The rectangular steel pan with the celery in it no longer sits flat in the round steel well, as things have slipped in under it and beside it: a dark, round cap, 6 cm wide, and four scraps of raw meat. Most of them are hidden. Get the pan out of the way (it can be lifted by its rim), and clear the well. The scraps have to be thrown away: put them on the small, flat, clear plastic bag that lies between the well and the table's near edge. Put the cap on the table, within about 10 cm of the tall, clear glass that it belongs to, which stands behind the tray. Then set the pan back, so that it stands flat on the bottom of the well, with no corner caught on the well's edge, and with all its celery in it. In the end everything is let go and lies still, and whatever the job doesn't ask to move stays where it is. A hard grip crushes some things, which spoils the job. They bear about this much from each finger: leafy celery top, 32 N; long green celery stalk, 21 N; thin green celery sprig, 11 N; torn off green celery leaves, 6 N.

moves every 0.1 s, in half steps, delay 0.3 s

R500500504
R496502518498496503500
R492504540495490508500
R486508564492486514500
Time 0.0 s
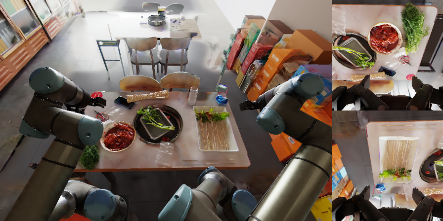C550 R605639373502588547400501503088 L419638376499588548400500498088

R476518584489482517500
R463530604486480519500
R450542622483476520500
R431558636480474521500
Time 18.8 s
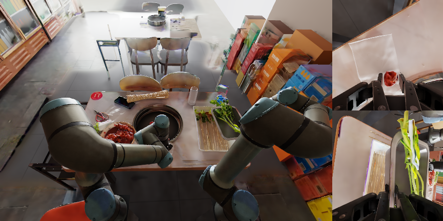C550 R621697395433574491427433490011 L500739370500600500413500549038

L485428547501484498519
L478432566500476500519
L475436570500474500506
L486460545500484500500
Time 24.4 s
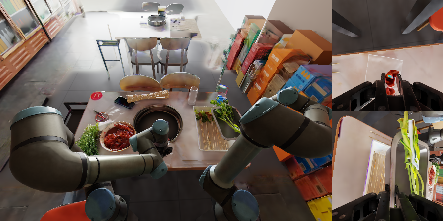C550 R621697395433574491427433490011 L498731354500600500401500510026

hold
L502510501
L502522501
L500532500
L498532499
L498532499
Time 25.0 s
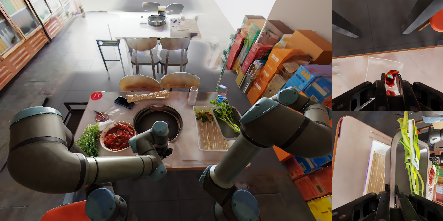C550 R621697395433574491427433490011 L498732354500600500401500510026

L498528499
L498520499500502500524
L498512499499502502525
L495500497499502502526
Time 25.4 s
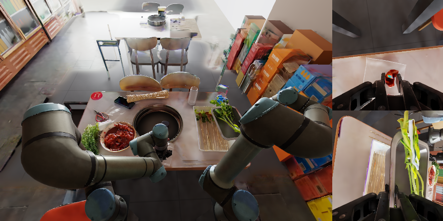C550 R621697395433574491427433490011 L498738354500600500401500510025

L498502499500502500518
L499466502500500500505
L499444502
L497424527500490500509
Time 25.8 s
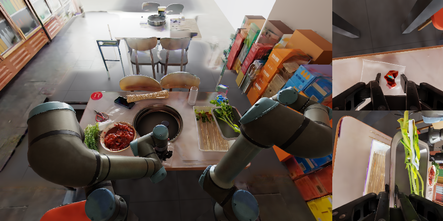C550 R621697395433574491427433490011 L498739354500600500401500511047

L493428550501482498509
L490432572500476500509
L490436572500476500500
L493460545500484500500
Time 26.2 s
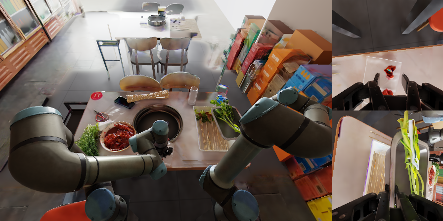C550 R621697395433574491427433490011 L497730357500600500400500508054

L496484518500492500500
hold
hold
hold
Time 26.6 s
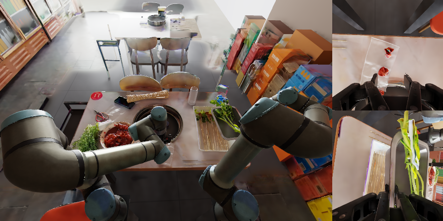C550 R621697395433574491427433490011 L496720367500600500400500496059

hold
L501506510500494500500
L504518543500478500500
L509536588500456500500
L503558627500436500500
L492580648500426500500
L476598655500422500500
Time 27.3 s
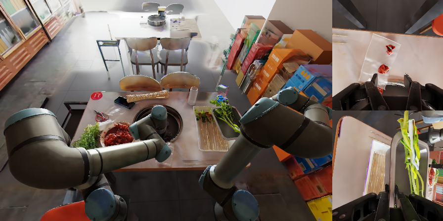C550 R621697395433574491427433490011 L496722372500600500401500487059

L465602646500428500500
L460592617500440500500
L469562575500462500500
L484530533500482500500
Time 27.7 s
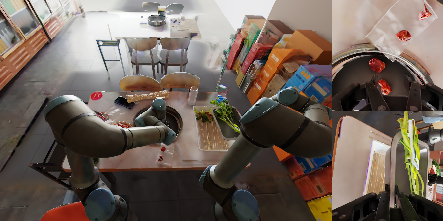C550 R621697395433574491427433490011 L493739402500600500421500439059

L497508508
hold
hold
hold
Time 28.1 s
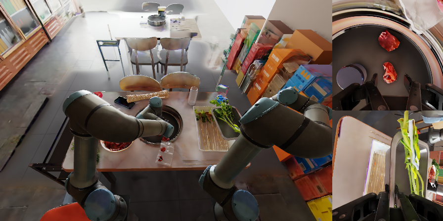C550 R621697395433574491427433490011 L490747411500600500432500427059

L501512498
L502524497
L503532495
L502522497
L501522498
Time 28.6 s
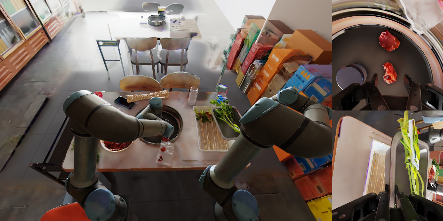C550 R621697395433574491427433490011 L490748411500600500432500427059

L500526500
L500530500
L500520500500502500460
L500510500500502500460
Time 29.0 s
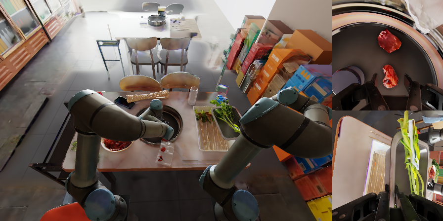C550 R621697395433574491427433490011 L490753410500600500432500427059

L500504500500502500460
L500502500500500500460
L500500500500500500467
L500500500500500500468
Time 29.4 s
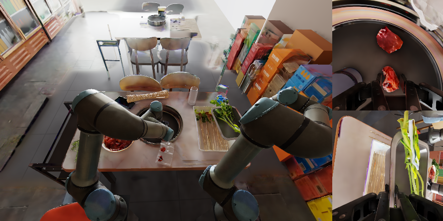C550 R621697395433574491427433490011 L490756411500600500431500427037

L500470500500500500468
L499438497
L507410481500494500490
L516408463500490500490
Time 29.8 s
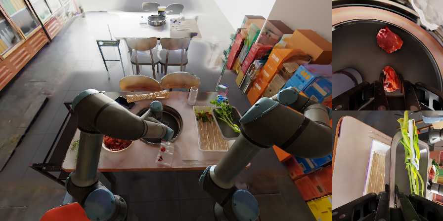C550 R621697395433574491427433490011 L490755410500600500431500427032

L523412444500486500490
L522416438500484500490
L522418434500482500490
L524418435500482500490
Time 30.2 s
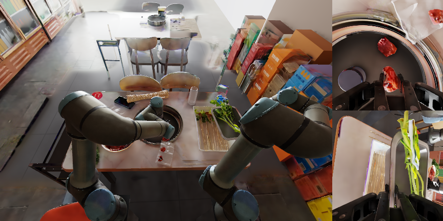C550 R621697395433574491427433490011 L492739405500600499435499424032

L517448458501490498490
L506478483
hold
hold
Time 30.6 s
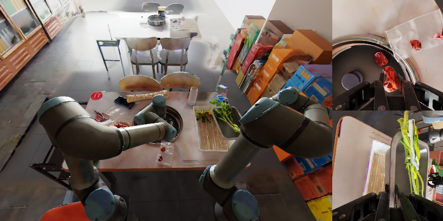C550 R621697395433574491427433490011 L496725394500600500444500417032

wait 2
L504500493500496500490
L514504473500490500490
L528508447500480500490
L539512423500472500490
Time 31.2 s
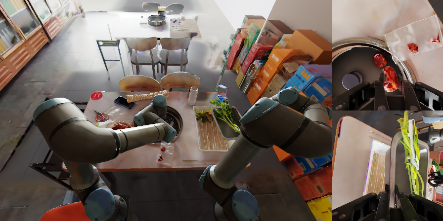C550 R621697395433574491427433490011 L496725393500600500444500417032

L543516409500466500490
L540518402500464500490
L533518402500464500490
L525518412500466500490
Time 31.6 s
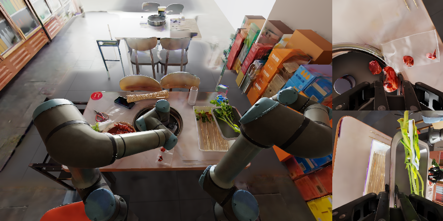C550 R621697395433574491427433490011 L501727383500600500455500411032

L518514429502472501490
L511510455502482501490
L506502480500492500490
L500500496
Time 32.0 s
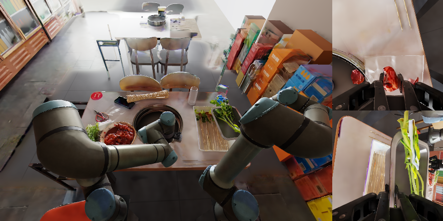C550 R621697395433574491427433490011 L507730366500600500476500403032

hold
hold
hold
L501510494
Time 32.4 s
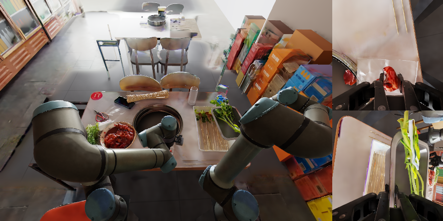C550 R621697395433574491427433490011 L508731362500600500482500402031

L500520488
L500522486
L499522487
L500526486
L500524486
L498522485
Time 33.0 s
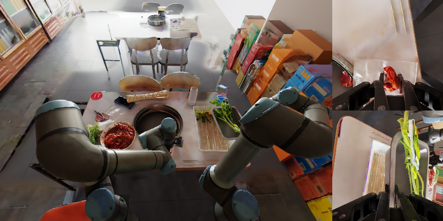C550 R621697395433574491427433490011 L508734360500600500482500402031

L499524483502502501490
L499520487
L500512493500502500514
L498506499499500502512
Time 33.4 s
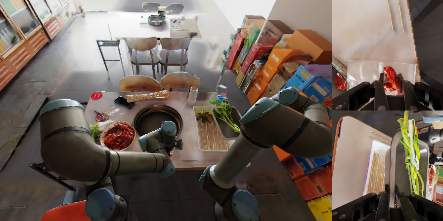C550 R621697395433574491427433490011 L508738358500600500482500402031

L498504499499500502512
L500504500499500502508
L502474501
L501446503
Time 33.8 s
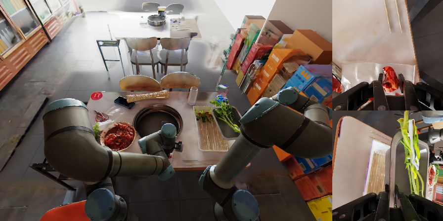C550 R621697395433574491427433490011 L508740357499600500481500402044

L499424528499508497534
L497428550498516496534
L496432571496522495533
L498436572496524495520
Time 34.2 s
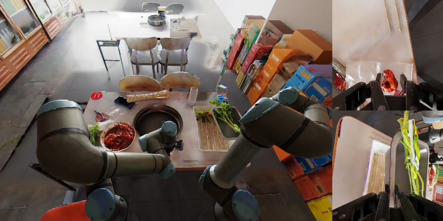C550 R621697395433574491427433490011 L508732358500600500480500402044

L499460547498516496508
L498486518498506499500
hold
hold
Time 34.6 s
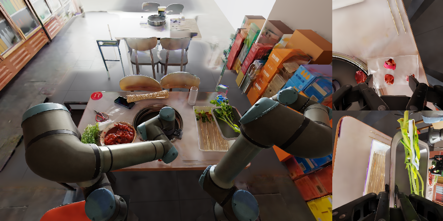C550 R621697395433574491427433490011 L507721369503600498468499405077

hold
hold
L499502502500502500500
L502504508498508499500
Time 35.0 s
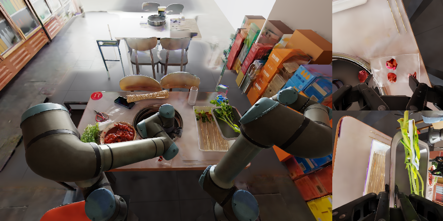C550 R621697395433574491427433490011 L507721370503600497466498406078

L503508518497516498500
L505512529495524497500
L506516536493530496500
L506520544492536495500
L504524547492540495500
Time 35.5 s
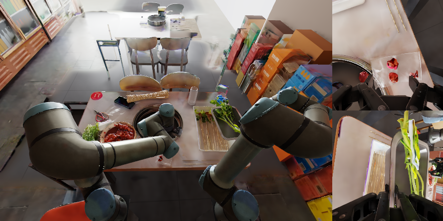C550 R621697395433574491427433490011 L507722372503600495460497408078

L500528552491542492500
L499530554492544490500
L497532554492542490500
L495534553493542489500
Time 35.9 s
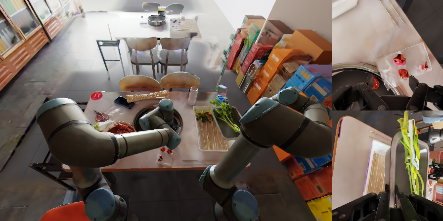C550 R621697395433574491427433490011 L508726380505599489440494420078

L494532551493538489500
L492530547494534487500
L493524538496528491500
L494520529498520492500
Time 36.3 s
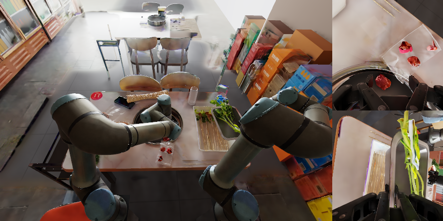C550 R621697395433574491427433490011 L507731390508598483421495439078

L498512518499512494500
L499506509
hold
hold
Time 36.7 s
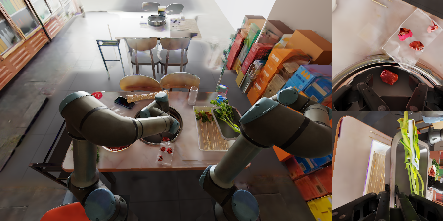C550 R621697395433574491427433490011 L506736396511597478411500454078

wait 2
L500512500
L500524500
L498534499
L498524499
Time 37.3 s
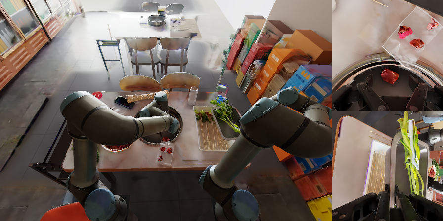C550 R621697395433574491427433490011 L506737397511597478411500454078

L498524499
L499526502
L497534501
L498522499
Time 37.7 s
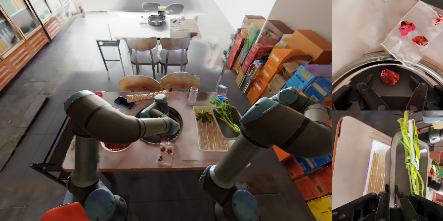C550 R621697395433574491427433490011 L506741397511597478411500454078

L498522499
L500526500
L500534500
L500524500
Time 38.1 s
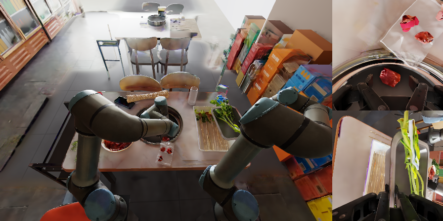C550 R621697395433574491427433490011 L506746397511597478411500454078

L499524497
L499526497
L499532497
L500522500500502500460
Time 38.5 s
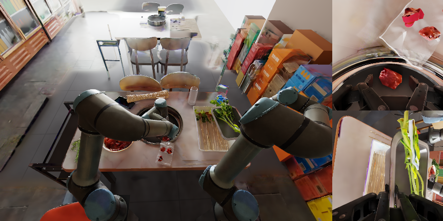C550 R621697395433574491427433490011 L506750397511597478411500454078

L500512500500502500460
L500504500502502501460
L502502501502500501460
L501500498500500500460
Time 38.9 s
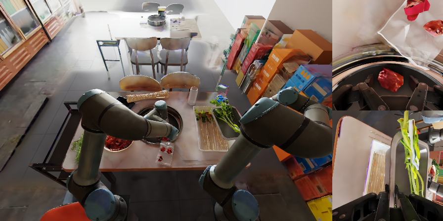C550 R621697395433574491427433490011 L506755397511597478411500455061

L501500498500500500461
L501464498500500500462
L501430498500500500463
L502392501500500500463
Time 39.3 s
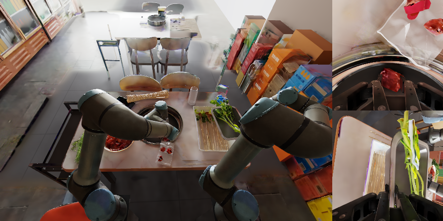C550 R621697395433574491427433490011 L506755397511597479411500455038

L502386501
L501386479500506500490
L500396455500514500490
L500408429500524500490
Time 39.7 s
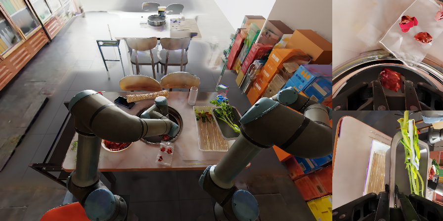C550 R621697395433574491427433490011 L506740397510597478411499455037

L499416419503528499490
L499448445503518499490
L499476478500508500490
hold
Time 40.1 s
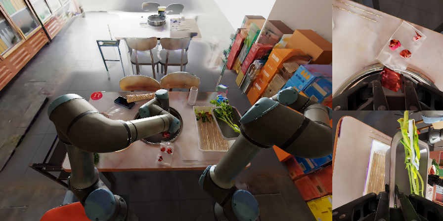C550 R621697395433574491427433490011 L506724388508597477407499464037

hold
hold
hold
hold
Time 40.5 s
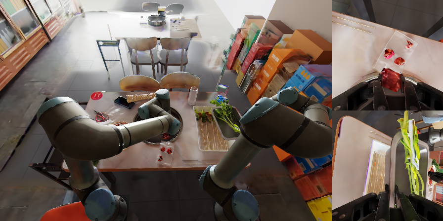C550 R621697395433574491427433490011 L506719383507597476405499470037

hold
L500502496503504499490
L503504483503516499490
L506506464503534499490
L508508449502552501490
L509512437502564501490
L507514432502574501490
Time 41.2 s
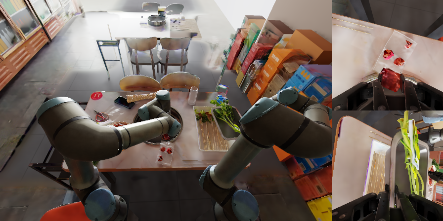C550 R621697395433574491427433490011 L506720382506597477403500476037

L503514427501580498490
L501512427500582500490
L498512431499578502490
L496512439499572502490
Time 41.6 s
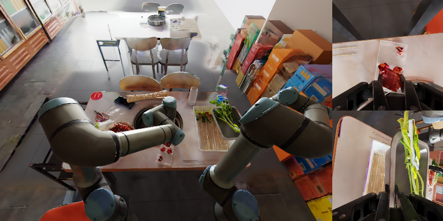C550 R621697395433574491427433490011 L507723369494597478403500523037

L492510448497562501490
L493506462497550501490
L496504476497530501490
L497502489500514500490
